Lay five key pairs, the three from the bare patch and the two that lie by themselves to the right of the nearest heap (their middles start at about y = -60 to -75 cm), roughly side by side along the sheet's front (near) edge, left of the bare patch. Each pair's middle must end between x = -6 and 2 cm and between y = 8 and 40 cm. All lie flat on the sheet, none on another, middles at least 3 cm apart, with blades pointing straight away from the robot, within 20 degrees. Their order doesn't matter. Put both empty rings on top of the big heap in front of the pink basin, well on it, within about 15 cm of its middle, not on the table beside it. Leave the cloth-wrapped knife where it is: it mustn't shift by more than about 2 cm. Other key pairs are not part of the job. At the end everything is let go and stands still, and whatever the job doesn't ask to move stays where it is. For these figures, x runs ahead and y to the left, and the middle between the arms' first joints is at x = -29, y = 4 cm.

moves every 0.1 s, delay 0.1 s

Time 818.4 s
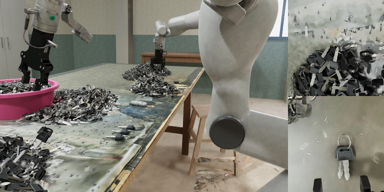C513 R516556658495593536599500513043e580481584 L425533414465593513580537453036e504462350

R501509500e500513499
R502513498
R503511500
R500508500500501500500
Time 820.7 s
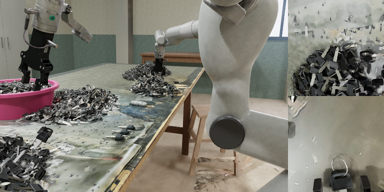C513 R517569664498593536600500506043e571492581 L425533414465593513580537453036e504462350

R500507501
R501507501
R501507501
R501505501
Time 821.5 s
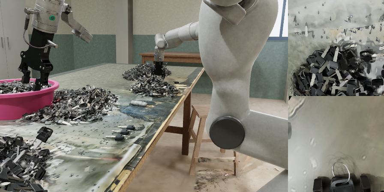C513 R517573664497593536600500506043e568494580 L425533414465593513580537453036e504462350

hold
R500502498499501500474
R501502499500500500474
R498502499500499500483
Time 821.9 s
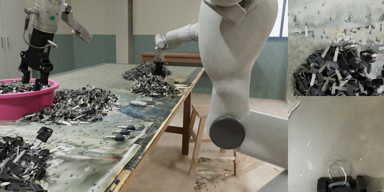C513 R518574665499593536600500505031e568495580 L425533414465593513580537453036e504462350

R498501499499499500491
R498501499499500500491
R498501499500500500490
R499501498
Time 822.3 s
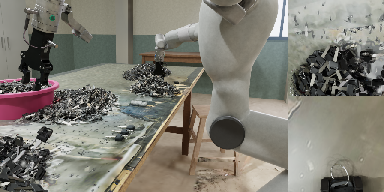C513 R517574665498593536600500505028e567495580 L425533414465593513580537453036e504462350

R499501498
hold
hold
hold
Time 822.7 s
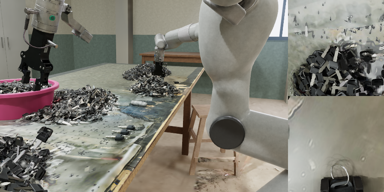C513 R517574665498593536600500506028e568495580 L425533414465593513580537453036e504462350

R500491499
R499481499
R497469499501499500490
R494462498501497500490
R488463493501492499490
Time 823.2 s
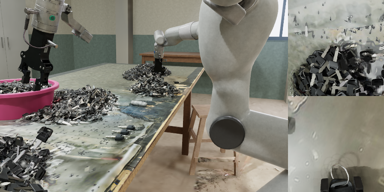C513 R516567662499594535600498507028e570494581 L425533414465593513580537453036e504462350

R484466490501489498490
R479474485501486497490
R476480482502483496490
R475487479502481495490
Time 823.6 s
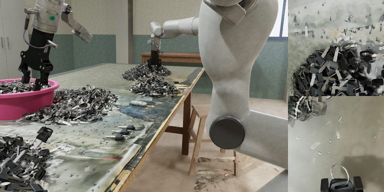C513 R509556656497594534597494525028e571491582 L425533414465593513580537453036e504462350

R476490477501481495490
R476492475500481495490
R477493474501481494490
R478494474501482495490
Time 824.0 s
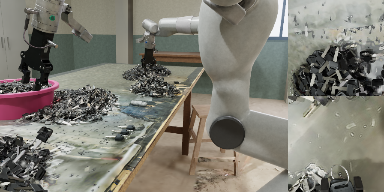C513 R500554646495594533585486551028e570490582 L425533414465593513580537453036e504462350

R479494473500481495490
R480494472500481495490
R480495471500481495490e494471503
R482494473500481495490
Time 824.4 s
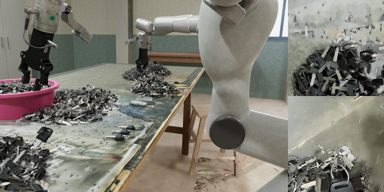C513 R492554633494595530566481573028e567487581 L425533414465593513580537453036e504462350

R485488477501481495490
R484487475501481496490
R483488473501481497490
R485490471500481497490
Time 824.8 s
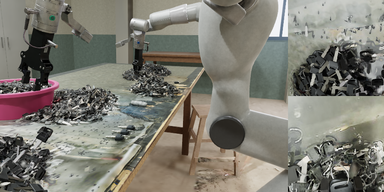C513 R486554621494596526541479588028e564473581 L425533414465593513580537453036e504462350

R487492470499481496490e489472493
R489493469500481496490
R489492469500480497490
R492495467498480496490
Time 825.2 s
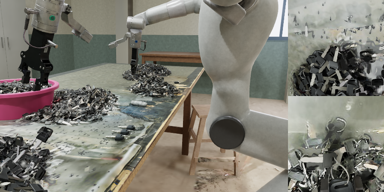C513 R482553607494597522514479597028e560464579 L425533414465593513580537453036e504462350

R494496468498481496490
R495497467499481496490
R496497467499481496490
R497497466498480496490
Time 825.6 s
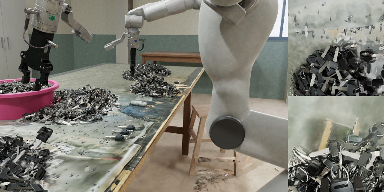C513 R480553594495598517485482597028e557460577 L425533414465593513580537453036e504462350

R497497467498480496490
R498497467498481496490
R498498467498481496490
R499498467497480497490
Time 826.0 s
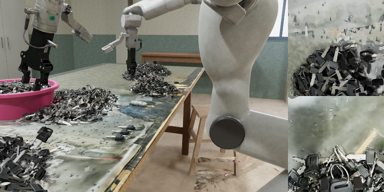C513 R480553579498599512457488590028e553455574 L425533414465593513580537453036e504462350

R500499467497480497490e496499498
R500499468497481497490e497504500
R501502464496481497490
R502502466496480497490
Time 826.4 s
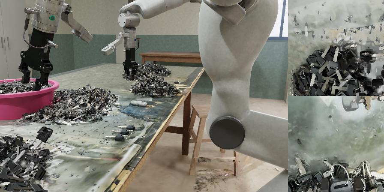C513 R480553566501600507434495575028e551453572 L425533414465593513580537453036e504462350

R501500466496480497490
R501500468497481498490e495507500
R502500467496480498490e496511502
R504503464494481497490
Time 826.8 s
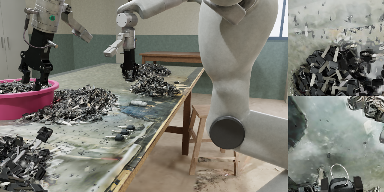C513 R480554552504600502415502552028e547453570 L425533414465593513580537453036e504462350

R502503466495481498490
R502501465495480498490
R503501466495480498490
R502501466496480498490e487505492
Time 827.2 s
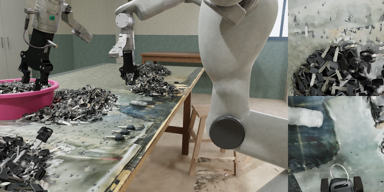C513 R482555538508600496404509527028e543454568 L425533414465593513580537453036e504462350

R503502466496480497490e486505491
R503503465495481497490
R502502467495481498490
R502501467495481498490
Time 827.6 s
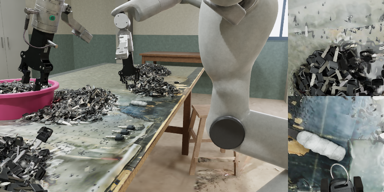C513 R483556524514599492401514498028e537456564 L425533414465593513580537453036e504462350

R502501467495481498490
R502501466495480498490
R502502466494480498490e483497479
R502502466494481498490e483496478
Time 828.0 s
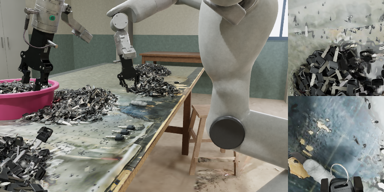C513 R485557509521597489406516469028e531457558 L425533414465593513580537453036e504462350

R502501469495481499490
R502500467494481499490
R503501466494481499490
R503501465494481500490e486499475
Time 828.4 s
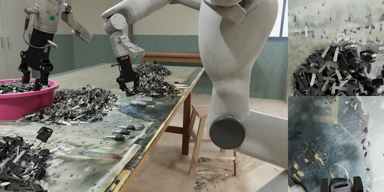C513 R486557496526596487419515444028e524457549 L425533414465593513580537453036e504462350

R504501465494481500490e486498474
R503500467495480501490
R503500467495480501490
R505501465494481500490
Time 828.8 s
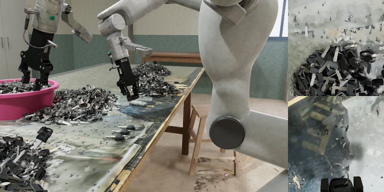C513 R487558482530594486438509422028e519459540 L425533414465593513580537453036e504462350

R505501465494481500490
R505506465495483501490
R505510467496486501490
R504507479498492500490
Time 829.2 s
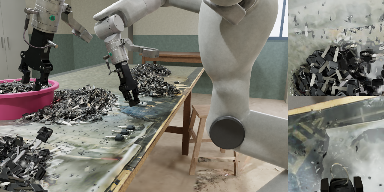C513 R489560468533593488459503409028e515463531 L425533414465593513580537453036e504462350

R502510486498496500490
R500514488498497501490
R502515488
R502509493
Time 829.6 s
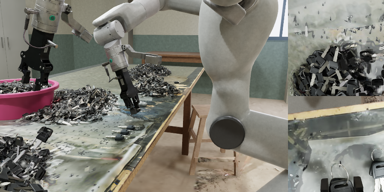C513 R490564461534593487465500406028e513466526 L425533414465593513580537453036e504462350

R500508497
R499510499
R499510499
R499508499
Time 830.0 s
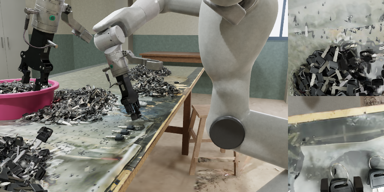C513 R491568460534593487466500406028e512469524 L425533414465593513580537453036e504462350

R499506499
R500506500
R499506500
R499506501
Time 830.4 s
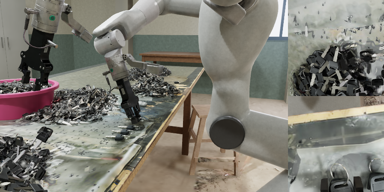C513 R491571459534593487465500406028e512471523 L425533414465593513580537453036e504462350

R499505501
R499502501500499500514
R499500500500499500507e500505502
Re500504503
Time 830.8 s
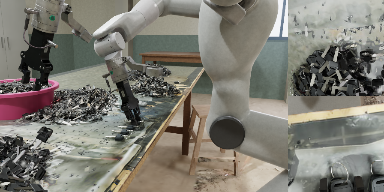C513 R491573459534593488466500406033e511472522 L425533414465593513580537453036e504462350

hold
R497499502
R498499501
hold
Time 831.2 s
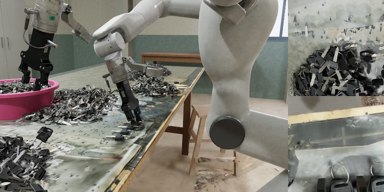C513 R491573459534593488466500406035e511473523 L425533414465593513580537453036e504462350

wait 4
R500489501
R500478503
R499471509
R498470515
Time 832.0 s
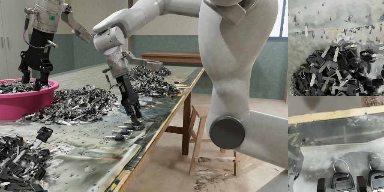C513 R491567460534593488466500406035e512470525 L425533414465593513580537453036e504462350

R497475524501501501510
R498481530501501502510
R499489534501502501507
R498495536501502501500
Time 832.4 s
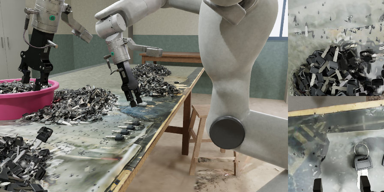C513 R491558470533594488465501406043e515462533 L425533414465593513580537453036e504462350

R499498537502502501500e511484518
R500498537502502501500e512481516
R500497538503503502500
R500497537503504502500
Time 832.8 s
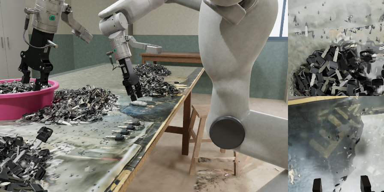C513 R490557484531594490463502407044e520457541 L425533414465593513580537453036e504462350

R501497537503504502500
R501497536503504502500e515485515
R502496536503504502500e515485515
R502495537503504502500
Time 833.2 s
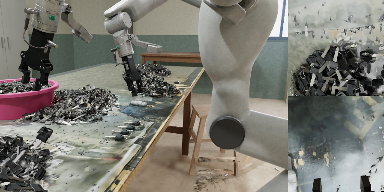C513 R491556499528596492458505410044e526453548 L425533414465593513580537453036e504462350

R502496536503504502500
R502496536503504503500
R502495535502504503500
R503495536502505502500
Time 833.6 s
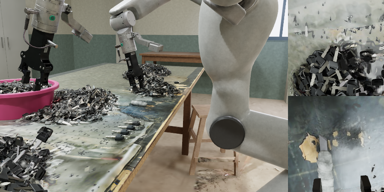C513 R491554514524597496453508412044e532449555 L425533414465593513580537453036e504462350

R503496536503505502500
R503496536503504502500
R503495535502504502500e521504521
R503495536502504503500e522506522
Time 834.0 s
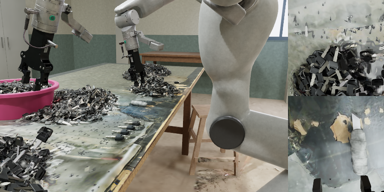C513 R492552529521598498447510416044e540448562 L425533414465593513580537453036e504462350

R503496534502505503500
R504496534502505502500
R504495535502504502500
R503495536503504502500
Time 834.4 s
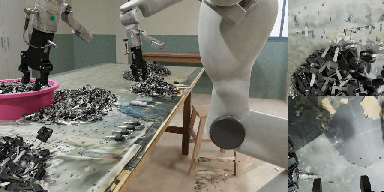C513 R493550543517599501442510419044e549449569 L425533414465593513580537453036e504462350

R503495536503505503500e522509516
R503496536502505503500e523511516
R504497533501505503500
R504497535502505503500
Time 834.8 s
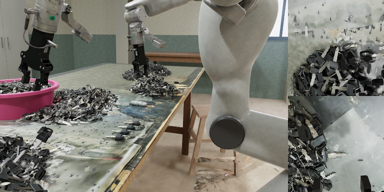C513 R495548558513599504437511423044e557451574 L425533414465593513580537453036e504462350

R504496536502505503500
R505497536502505502500
R505497536502504502500e518511509
R505497536502504503500e519513510
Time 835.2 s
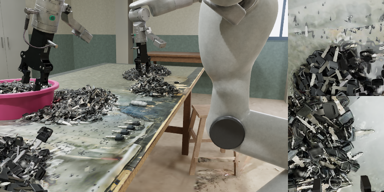C513 R496547573509599507432512427044e564453577 L425533414465593513580537453036e504462350

R506499534501505503500
R507499534501505503500
R507499534502505503500
R508499535502505503500
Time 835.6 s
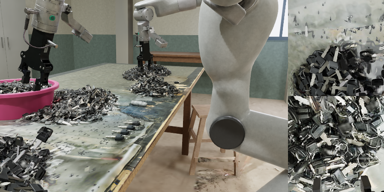C513 R498546587506599510428511432044e571457580 L425533414465593513580537453036e504462350

R510500534501505503500
R512501534501505503500
R514501533502504503500e520515505
R515501532502504503500e521516505
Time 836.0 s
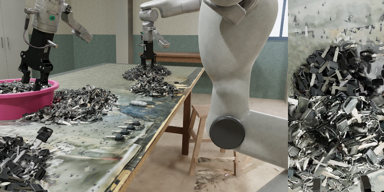C513 R502545602502599513423509437044e577460582 L425533414465593513580537453036e504462350

R518503530501505503500
R520502530501505503500
R520501529501505504500
R520500528501505504500
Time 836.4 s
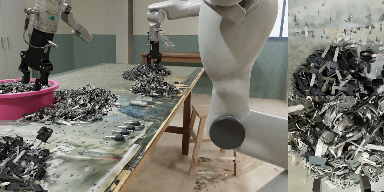C513 R510546615499599516419508442044e586465583 L425533414465593513580537453036e504462350

R522500527501504504500
R523500527501504504500
R524501526500505504500
R524502525501505504500
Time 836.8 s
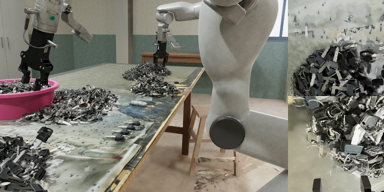C513 R519546626495598518416505446044e595470583 L425533414465593513580537453036e504462350

R525503524501504503500
R526503522500503503500
R527503523500503503500
R528505522500503503500
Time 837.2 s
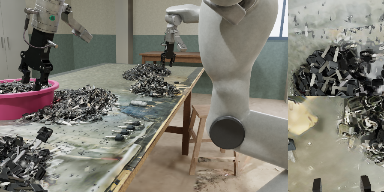C513 R530547636492598520413503450044e602475581 L425533414465593513580537453036e504462350

R528508520500503502500
R527509518500503502500
R516506511
R511510508
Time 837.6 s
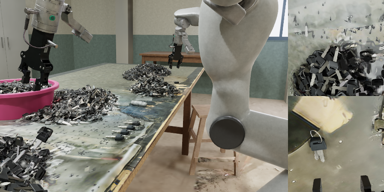C513 R541550644490597521412501453044e607478580 L425533414465593513580537453036e504462350

R510513508
R513515507
R510512504
R507511502
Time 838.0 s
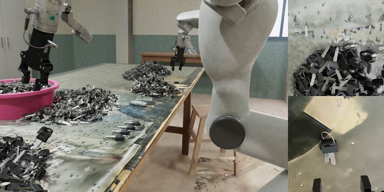C513 R544553647489597521411500454044e608479579 L425533414465593513580537453036e504462350

R504511500
R503511500
R502509500
R502507501
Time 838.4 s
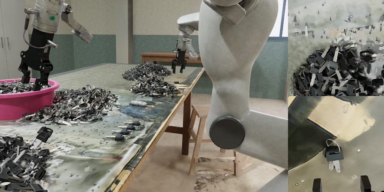C513 R546557648489597521411500454044e608479579 L425533414465593513580537453036e504462350

R502507501
R502507500
R502507500
R501505500
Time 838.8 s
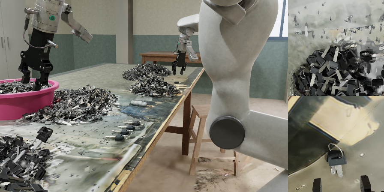C513 R546560648489597521411500454044e608479579 L425533414465593513580537453036e504462350

R501503500
hold
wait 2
R499510503501501500500
R497518507
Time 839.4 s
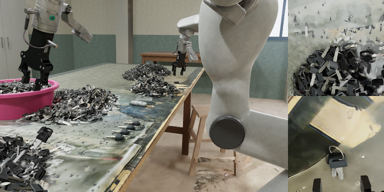C513 R546561648489597521411500454044e607478580 L425533414465593513580537453036e504462350

R500514505
R501512504
R500514503
R501514502
